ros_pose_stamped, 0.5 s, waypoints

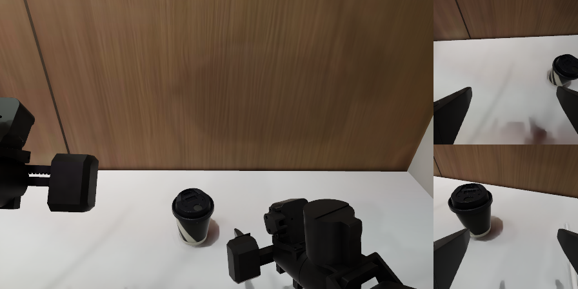R 400 -75 135, 86 34 -37, 36 -93 -3, 86. L 348 240 281, 77 -3 -64, -4 -100 0, 86. Camera 35 30 541, 84 -5 -53, -3 -100 4
right_pose: {position: {x: 0.3999, y: -0.0754, z: 0.1354}, orientation: {x: -0.816, y: -0.142, z: -0.549, w: 0.115}}
right_gripper: {position: 0.0860}
left_pose: {position: {x: 0.3484, y: 0.2402, z: 0.2811}, orientation: {x: 0.904, y: -0.018, z: 0.427, w: 0.006}}
left_gripper: {position: 0.0860}

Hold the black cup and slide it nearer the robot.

right_pose: {position: {x: 0.4243, y: 0.0118, z: 0.0593}, orientation: {x: -0.756, y: -0.208, z: -0.596, w: 0.174}}
left_pose: {position: {x: 0.3482, y: 0.2402, z: 0.2813}, orientation: {x: 0.904, y: -0.018, z: 0.427, w: 0.006}}
